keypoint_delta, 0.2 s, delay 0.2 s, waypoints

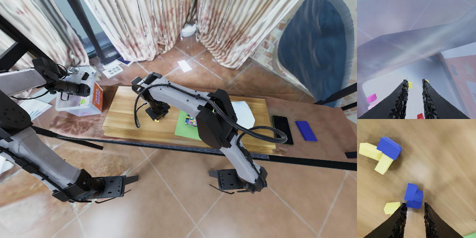R -87 540 248, 0 100 -1, 75 1 66, 24. L -508 540 406, 10 89 45, 98 -1 -21, 20. Camera 555, 1 92 40, 100 -2 0

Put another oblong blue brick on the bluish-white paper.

R498499501505500507493499497 L499500500507500498498500500
